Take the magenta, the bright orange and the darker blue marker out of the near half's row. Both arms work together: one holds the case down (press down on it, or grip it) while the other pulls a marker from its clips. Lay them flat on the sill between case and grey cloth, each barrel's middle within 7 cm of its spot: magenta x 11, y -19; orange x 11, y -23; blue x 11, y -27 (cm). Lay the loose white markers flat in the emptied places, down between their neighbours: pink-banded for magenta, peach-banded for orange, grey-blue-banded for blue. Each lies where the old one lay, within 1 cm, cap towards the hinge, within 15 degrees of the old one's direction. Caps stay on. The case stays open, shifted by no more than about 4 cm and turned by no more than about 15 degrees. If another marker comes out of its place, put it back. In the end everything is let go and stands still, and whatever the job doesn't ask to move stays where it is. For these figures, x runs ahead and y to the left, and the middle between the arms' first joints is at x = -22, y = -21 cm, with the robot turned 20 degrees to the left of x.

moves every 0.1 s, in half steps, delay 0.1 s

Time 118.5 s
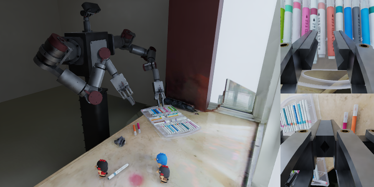C520 R490619531551586494415550484000e432594503 L545657612515588455406499466026e527558712

L510432499499498498511
L508480497
hold
hold
hold
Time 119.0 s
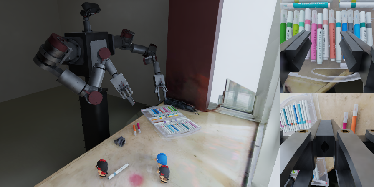C520 R490619531551586494415550484000e432594503 L547645611517587454406500466040e529552713

L502504499e502502495
L509516490505500502500e508508476
L520532478510498503500e517516447
L519542464512498504500e522522424
L519544451517500505500e521522403
L511542441517500507500e519520387
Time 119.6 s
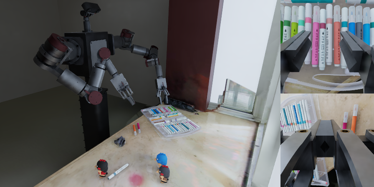C520 R490619531551586494415550484000e432594503 L551655606514592465407501464040e532556699

L500534430517500507500e510514380
L493524426517502507500e503508378
L482514426515502507500e494502383
L476504432511502507500e488498396
L473498442508502506500e486494412
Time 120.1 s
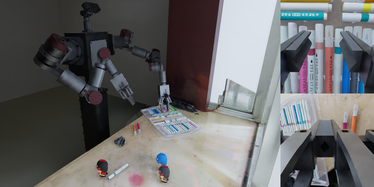C520 R490619531551586494415550484000e432594503 L550662590508597479407500464040e533558671

L478496455508502504500e484494431
L483496470e488496455
L491498486e496498482
hold
hold
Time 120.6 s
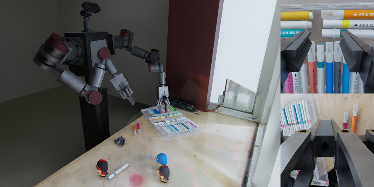C520 R490619531551586494415550484000e432594503 L546661584506598482406500466040e531557660

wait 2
R501500504499496498500e497502499
R510502509497490499500e499502498
R522506515493482498500e503500497
R531510523489474498500e503500497
R537514532484468497500e506498498
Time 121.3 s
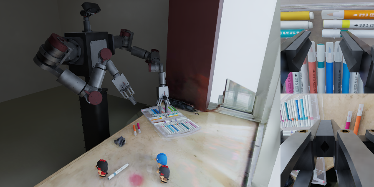C520 R494620534553585496418550473000e432594502 L546661584506598482406500466040e531557660

R544518540482462498500e505498496
R550522544482456496500e507498495
R550528550481452494500e506500492
R551534554479448495500e506498494
R552538556479448495500e509496495
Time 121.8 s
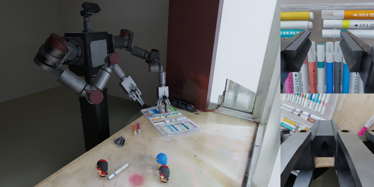C520 R506626546557582503440544434000e433594501 L546661584506598482406500466040e531557660

R550542557478448493500e508496493
R547548555478446493500e508498493
R547550553480448492500e508498493
R545550548482452492500e510496492
R541550543483454489500e509498490
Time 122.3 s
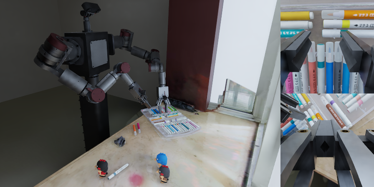C520 R520640563557580517490528404000e436594499 L546661584506598482406500466040e531557660

R541548537485458488500e507498491
R539546526485462488500e508498493
R539542520485464486500e508498493
R536540513486468486500e508498493
R534534507489474487500e506498494
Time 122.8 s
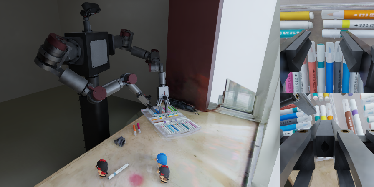C520 R530652570559576527529511405000e438593497 L546661584506598482406500466040e531557660

R532528501490480489500e507496495
R527522499490484491500e505498496
R522516496493486492500e503498497
R516512497495490493500e502500495
R509508497499496496500e501500497
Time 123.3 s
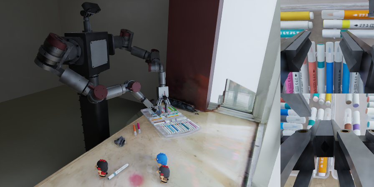C520 R536658570561573530544501410000e439592496 L546661584506598482406500466040e531557660

R504502499e500500500
hold
hold
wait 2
R500502500 L502500499501500502460
R499504498 L501502497501500502460
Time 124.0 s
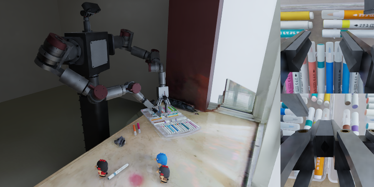C520 R537658569561573531545500411000e439592495 L546661584506598482406499465033e531557660

R499504498 L501502496500500500474
R499504498 L501502497500500500494
R499504498
R499504498 L499500498
R500504500 L501502497
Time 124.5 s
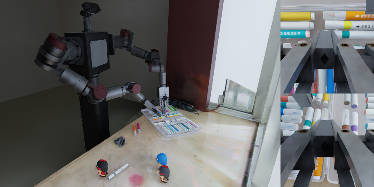C520 R538659569561573531545500411000e439593495 L547662584506598483406499465000e531557659

R499504498497498499500 L501502497
R499504498 L501502497
R499506498 L501502497
R499504498 L501502497
R499504498
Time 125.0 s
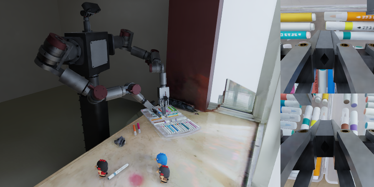C520 R538660569562573531545499411000e438593495 L547662583506598483406499465000e530557658

R497504499
R497504499
R497504499
R497504499
R497506499e506498492
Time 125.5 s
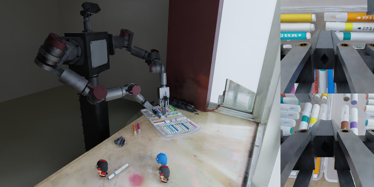C520 R537661568561573530545499411000e438593494 L548662583506598483406499465000e530557658

R497504499e507498491
R501502497
R499502498
R497502499
R497504497
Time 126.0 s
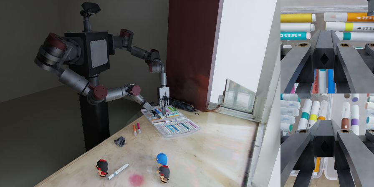C520 R537662568561573530546499411000e439593493 L548662583506598483406499465000e530557658

R497504499
R497504499
R497504499
R496504499
R496504499
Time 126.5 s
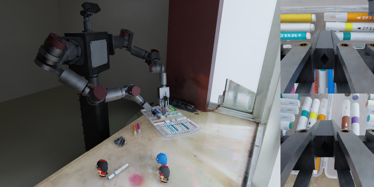C520 R536663568561573531546499411000e438594493 L548662583506598483406499465000e530557658

R497506499
R497504499
R497502499
R497506497
R497504499
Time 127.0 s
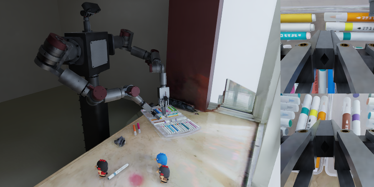C520 R535664567561573531546499411000e437594493 L548662583506598483406499465000e530557658

R497504499
R496506499
R500500500
R500500500
hold
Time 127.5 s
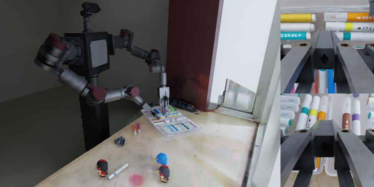C520 R535664568562572531546499411000e437594492 L548662583506598483406499465000e530557658

hold
R497502499
R497504499
R497506499
R497504499
R497504497
R498506494
R498506494
R499506496
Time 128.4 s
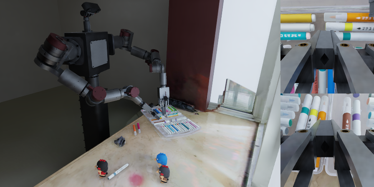C520 R535664568562572531546499411000e437595492 L548662583506598483406499465000e530557658

R498506494
R497506492
R497508492
R497508492
R498506494e507498491
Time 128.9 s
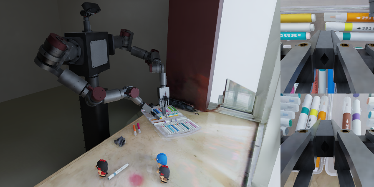C520 R535664568562572532546500411000e437595492 L548662583506598483406499465000e530557658

R498506494e507496491
R500504494
R498506494
R498506494
R498506494
R496506495
R498504494
R498506494
R496506495
R498506494
R498506494
R496506495
R498506494 L500502500
R498506494 L500504500
R496506495 L500504500
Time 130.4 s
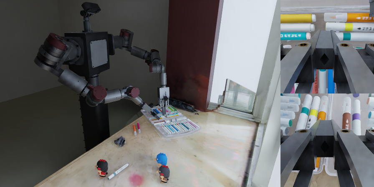C520 R535664567562571532546500411000e438594491 L548662583506598483406499465000e530558658

R498506494 L500504500
R498506494 L498504501
R496506495 L498506501
R499506496 L500506500
R498506494 L500504500
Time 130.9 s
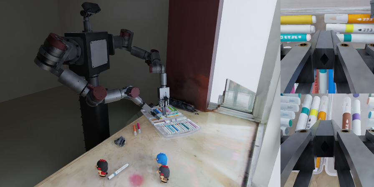C520 R535664567562571532546500411000e438594491 L548663583506598483406499465000e530558658

R496506495 L500504500
R498506494 L499504498
R498506494 L499504498
R496506495 L498506501
R496506495 L498506501
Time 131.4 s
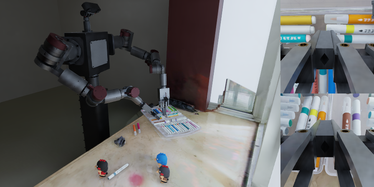C520 R535664567562571532546500411000e438594491 L548664582506598483406500465000e529558657

R498506494 L500504500
R498506494 L500504500
R496506495 L500506500
R498506494 L498506501
R498506494 L498504501
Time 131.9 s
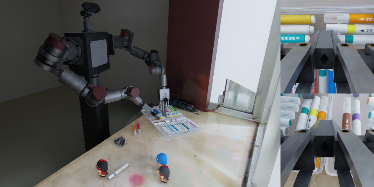C520 R535664567562571532546500411000e438594491 L548665582506598483406500465000e529559657

R497506497 L500500500
R498506494
R498504494
R497506497 L500498500
R497506497 L501496502
R498506494 L501494502
R498506494
R499504496
R496506495
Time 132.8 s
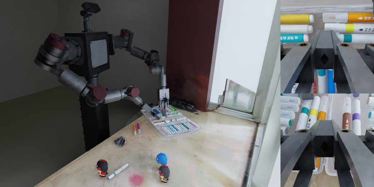C520 R535664567562571532546500411000e438594491 L547665582506598483406499465000e529559658

R496506495
R498506494 L496502506
R498506494 L493504511
R498506494 L495504510
R497506492 L498502507
R497506492 L500500506
R498506494 L499498504
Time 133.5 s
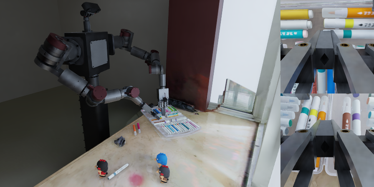C520 R535664567562571532546500411000e438594490 L547665584506598482406500466000e530559659

R498506494 L499496503
R498506494 L499492504
R498506494 L501490502
R498506494 L501490502
R498506494 L499490503
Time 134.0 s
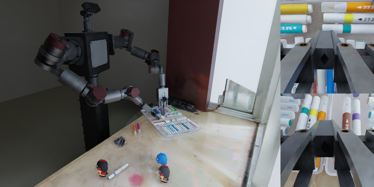C520 R535664567562571532546500411000e438594490 L546665586505598483406499466000e531559661

R496506495 L501488502
R498506494 L503492501
R498506494
R498506494
R498506494 L501500496
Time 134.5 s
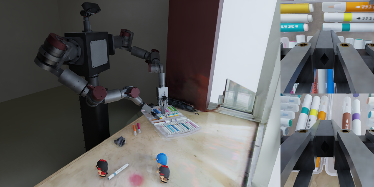C520 R535664567562571532546500411000e438594490 L546663586506598483406499466000e531558661

R496506495 L502500493
R498506494 L503500490
R498506494 L503498490
R498506494 L502498493
R498506494 L502500495
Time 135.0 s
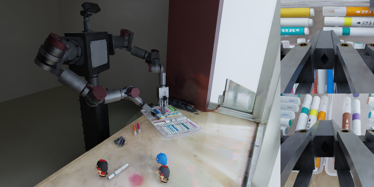C520 R535664567562571532546500411000e438594490 L547663584506598483406499465000e531558660

R498506494 L501498496500500500540
R498506494 L497496497500500500540
R498506494 L497496499500500500531
R498504494 L497496499500500500512
R496506495 L499496498
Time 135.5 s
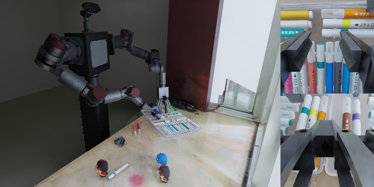C520 R535664567562571532546500411000e438594490 L546662584505598483406499465040e531557659

R498506494 L499496498
R498506494 L497496499
R496506495 L497494499
R498506494 L499494498
R498506494e506496494 L499496498
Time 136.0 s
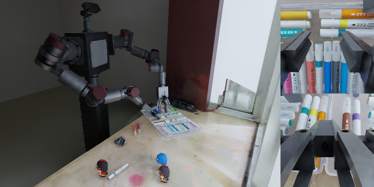C520 R535664567562571532546500411000e438594490 L545661583505598483406499466041e531557659

R498506494
R500504494
R496506495
R498506494
R498506494
R498506494
R498506494
R498506494
R498506494
R496506495 L502500499500500500460
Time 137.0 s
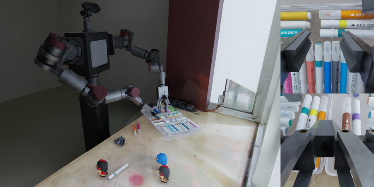C520 R535664567562571532546500411000e439594490 L545661583506598483406499466041e531557659

R496506495 L503502497500500500460
R498506494 L503504497500500500473
R498506494 L501502497500500500493
R498506494 L502504499
R498506494
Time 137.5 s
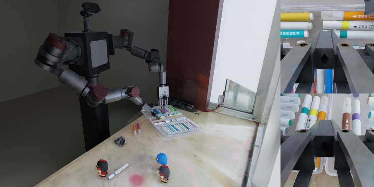C520 R535664567562571532546500411000e439594490 L546661583506598483406500465000e530557658

R498506494 L502502499
R496506495 L501502497
R499504496 L501504497
R498506494 L502504499
R496506495 L502504499
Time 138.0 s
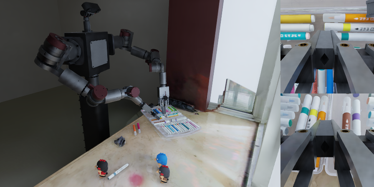C520 R535664567562571532546500411000e439594490 L547661582506598483407500465000e530557657

R498506494 L501502497
R498506494 L501502497
R496506495
R496506495
R498506494
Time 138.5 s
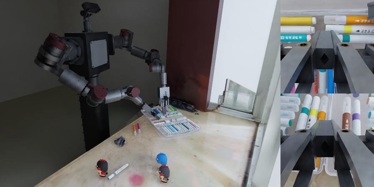C520 R535664567562571532546500411000e439594490 L548661582506598483406500465000e530557657

R498506494
R498506494
R498506494
R498506494
R496506495 L499500503
R496506495 L497502503
R498506494 L496504501499502498500
R498506494 L499504503
R498506494 L498504505
R498506494 L499502503
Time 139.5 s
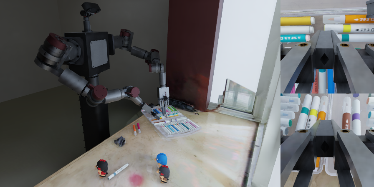C520 R535664567562571532546500411000e439594490 L547662582507598482406500466000e530557658

R498506494 L501504502
R499506496 L500504500
R496506495 L498504501
R496506495 L498506501
R498506494 L499506503
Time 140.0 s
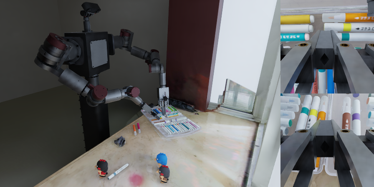C520 R535664567562571532546500411000e439594490 L547663582507598482406500466000e530558658

R498506494
R496506495 L500504500
R496506495 L500504500
R498506494 L500504500
R498506494 L500506500
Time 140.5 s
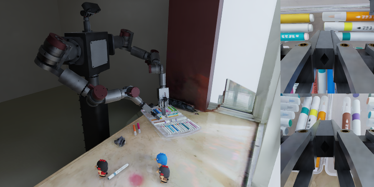C520 R535664567562571532546500411000e439594490 L547664583507598483406500466000e530558658

R496506495 L500506500
R496506495 L500504500
R498506494 L498504501
R498506494 L498504501
R497506497 L500506500
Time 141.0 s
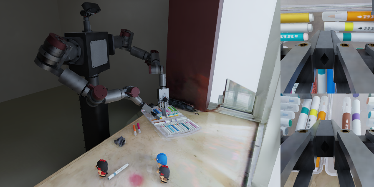C520 R535664567562571532546500411000e439594490 L547665583507598483406500465000e529559658

R497506497 L500506500
R498506494 L500506500
R498506494 L500500500
R498506494 L500500500
R496506495 L501500502
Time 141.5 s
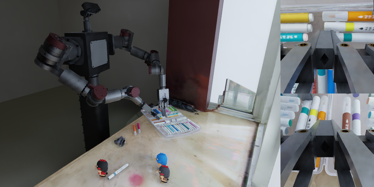C520 R535664567562571532546500411000e439594490 L547665582507598483406500466000e529559657

R497506497 L501498502
R498506494 L501496502
R498504494 L498496501
R496506495
R496506495
R498506494
R498506494
R496506495 L500502506
R498506494 L499502509
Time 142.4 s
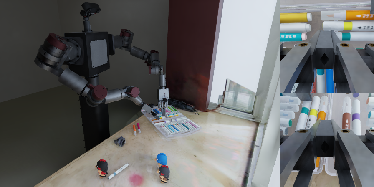C520 R535664567562571532546500411000e439594490 L547665583507598482406500466000e529559658

R498506494 L499502509
R498506494 L499502509
R498506494 L498500507
R498506494 L499498504
R498506494 L499494504
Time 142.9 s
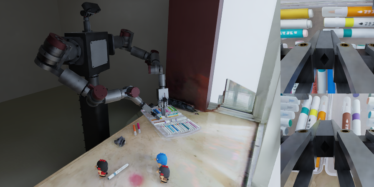C520 R535664567562571532546500411000e439594490 L547665584507598482406500466000e530559660

R498506494 L499492504
R498506494 L499492504
R498506494 L499492503
R498506494 L499490503
R498506494 L499488504
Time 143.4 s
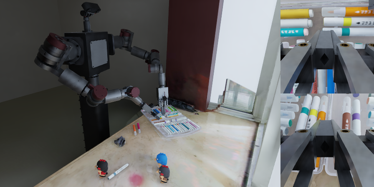C520 R535664567562571532546500411000e439594490 L546663584507598481406500466000e531558661

R498504494 L501494504
R498506494
R498506494
R498506494 L501500497
R498506494 L502500493
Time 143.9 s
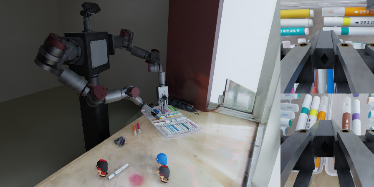C520 R535664567562571532546500411000e439594490 L546662585507598481406500466000e531558662

R498506494 L502500493
R498506494 L502500493
R498506494 L502500493
R498506494 L501500491
R498506494 L500500494
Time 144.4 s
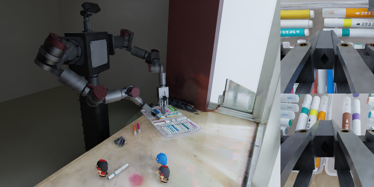C520 R535664567562571532546500411000e439594490 L547663584506598482406500465000e531558660

R496506495 L499498496500500500540
R496506495 L499496498500500500540
R498506494 L499494496500500500531
R498506494 L497494497500500500512
R498506494 L497494499
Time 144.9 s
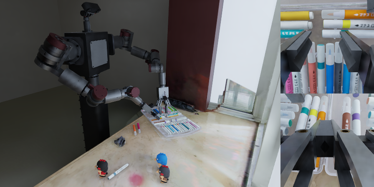C520 R535664567562571532546500411000e439594490 L546662583506598483406500466040e530557659

R498506494 L499496498
R498506494 L499496498
R498506494 L497496499
R498506494 L499496498
R496506495 L499494498
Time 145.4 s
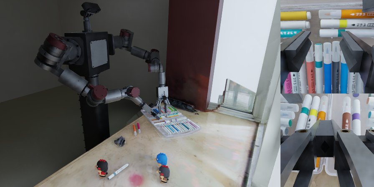C520 R535664567562571532546500411000e439594490 L545661583506598483406500466040e531557659

R496504495 L499496498
R498506494
R498506494
R498506494
R498506494
R498506494
R498506494
R498506494
R498506494
R496506495 L499498503485500495484
R496506495 L497498503473500490484
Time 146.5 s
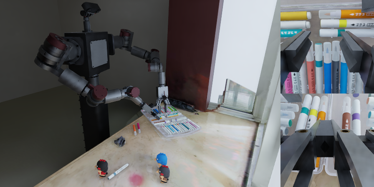C520 R535664567562571532546500411000e439594489 L545660582507598480406500466037e531557661

R498506494 L502502512483500493491
R498506494 L501504515485500495500
R498506494 L498500507480498492500
R498506494 L500502513482498492500
R498506494 L498504511483500493500
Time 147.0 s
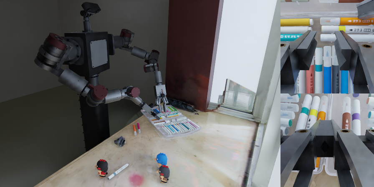C520 R535664567562571532546500411000e439594489 L545659583515591462406501465025e532562679

R498506494 L497504510483500493500
R496506495 L497504510485500493500
R496506495 L497504510487500494500
R498506494 L497504510488500496500
R498506494 L496502508486500496500
